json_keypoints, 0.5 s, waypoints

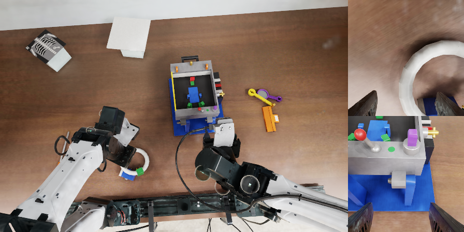R 223 -100 120, 82 2 -58, 3 -100 -1, 50. L 184 204 47, 2 -2 -100, -49 -87 1, 53. Camera 61 30 791, 31 -1 -95, -7 -100 -1
{"right": {"points": [125.2, -102.4, 189.6, 222.1, -64.5, 120.3, 223.9, -134.7, 120.0]}, "left": {"points": [181.8, 207.1, 166.9, 166.1, 172.3, 47.4, 202.0, 236.1, 46.5]}}

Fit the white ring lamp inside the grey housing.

{"right": {"points": [125.1, -102.7, 189.4, 222.0, -64.6, 120.1, 223.9, -134.9, 119.8]}, "left": {"points": [181.8, 203.4, 151.7, 163.0, 174.1, 31.0, 199.5, 239.0, 32.5]}}
